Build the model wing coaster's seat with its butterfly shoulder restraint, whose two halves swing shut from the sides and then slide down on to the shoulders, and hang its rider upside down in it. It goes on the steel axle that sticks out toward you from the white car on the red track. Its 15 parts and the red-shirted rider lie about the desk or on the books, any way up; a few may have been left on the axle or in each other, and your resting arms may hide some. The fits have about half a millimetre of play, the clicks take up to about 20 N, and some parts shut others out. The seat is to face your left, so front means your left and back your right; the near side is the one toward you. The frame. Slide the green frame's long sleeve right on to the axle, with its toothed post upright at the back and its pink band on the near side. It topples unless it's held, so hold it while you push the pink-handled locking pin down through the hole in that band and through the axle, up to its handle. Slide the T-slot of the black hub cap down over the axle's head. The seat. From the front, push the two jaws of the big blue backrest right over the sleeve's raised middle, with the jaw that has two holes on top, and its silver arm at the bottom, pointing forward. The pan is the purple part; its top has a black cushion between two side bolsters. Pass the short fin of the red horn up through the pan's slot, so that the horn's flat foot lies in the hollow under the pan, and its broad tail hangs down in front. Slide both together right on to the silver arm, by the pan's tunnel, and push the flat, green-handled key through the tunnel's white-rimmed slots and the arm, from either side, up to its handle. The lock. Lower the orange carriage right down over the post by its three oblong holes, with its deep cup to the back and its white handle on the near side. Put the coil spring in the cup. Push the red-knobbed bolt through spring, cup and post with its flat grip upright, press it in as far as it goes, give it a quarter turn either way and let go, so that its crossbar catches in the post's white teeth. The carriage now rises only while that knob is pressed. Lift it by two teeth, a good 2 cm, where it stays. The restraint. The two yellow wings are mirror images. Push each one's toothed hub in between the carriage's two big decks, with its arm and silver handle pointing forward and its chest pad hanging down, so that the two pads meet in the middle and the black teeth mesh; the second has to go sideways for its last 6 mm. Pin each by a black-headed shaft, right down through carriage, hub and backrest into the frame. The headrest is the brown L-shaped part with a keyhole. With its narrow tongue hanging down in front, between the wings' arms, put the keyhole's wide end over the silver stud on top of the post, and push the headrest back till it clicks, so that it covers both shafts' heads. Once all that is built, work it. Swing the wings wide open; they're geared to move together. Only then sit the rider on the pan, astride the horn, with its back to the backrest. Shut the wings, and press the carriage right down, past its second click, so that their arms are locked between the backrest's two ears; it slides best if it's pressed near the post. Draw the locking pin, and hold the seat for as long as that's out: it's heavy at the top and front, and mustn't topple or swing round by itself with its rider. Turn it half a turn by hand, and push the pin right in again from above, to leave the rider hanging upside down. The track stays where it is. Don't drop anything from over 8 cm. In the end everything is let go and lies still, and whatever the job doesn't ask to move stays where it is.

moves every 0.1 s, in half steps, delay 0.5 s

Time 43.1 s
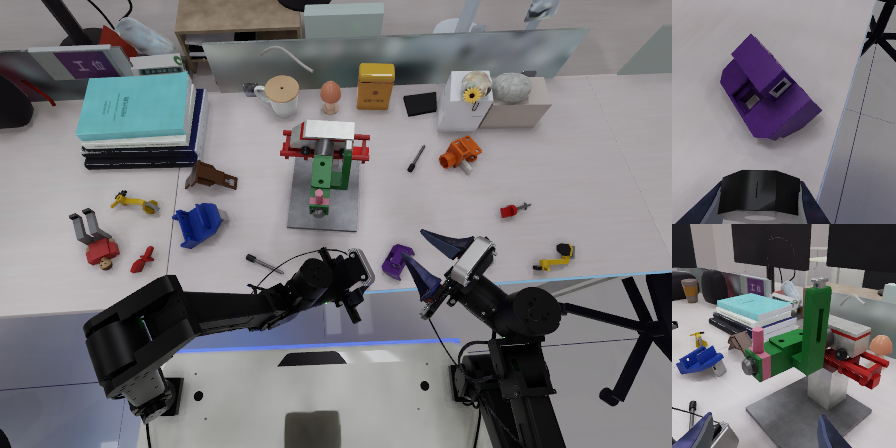C567 R534640294425499566566503575054 L523690293579550536542501409036

L428508506496494544490
L422506502496496544490
L416504502494496544490
L414504502492496544490
